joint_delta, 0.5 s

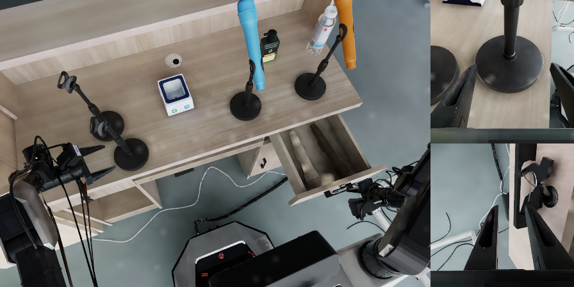R joints -58 161 -21 -53 34 -149, 148 -461 -56, 37 27 -89, 93 -4 37, 25. L joints 6 170 -131 30 -72 76, 519 237 73, 17 -93 -32, -98 -18 0, 74. Camera 126 37 879, 36 -14 -92, -37 -93 0

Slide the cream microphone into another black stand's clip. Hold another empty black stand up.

R550322533579482777521 L500500500500500500501
